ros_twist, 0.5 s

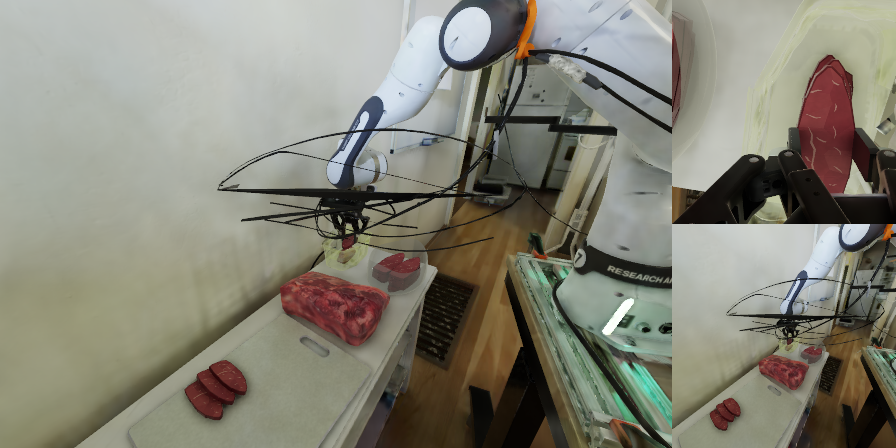R 581 -255 83, -3 0 -100, 100 -5 -3, 42. Camera 322 562 523, 33 -85 -41, -93 -36 1

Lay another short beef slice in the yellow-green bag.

twist: {linear: {x: 0.000, y: 0.002, z: -0.035}, angular: {x: 0.00, y: -0.01, z: 0.01}}
gripper: {position: 0.028}
